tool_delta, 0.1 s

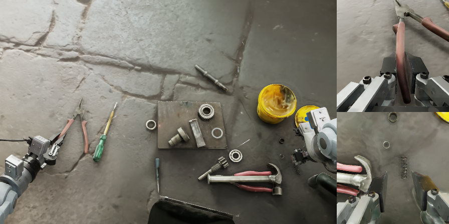R 379 1108 295, 0 100 10, 97 -2 23, 33. L -333 1172 393, 38 50 78, 90 0 -44, 12. Camera 1187, 0 93 37, 100 0 0

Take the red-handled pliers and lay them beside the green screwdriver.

R498509502499499496501 L496500503500500500488
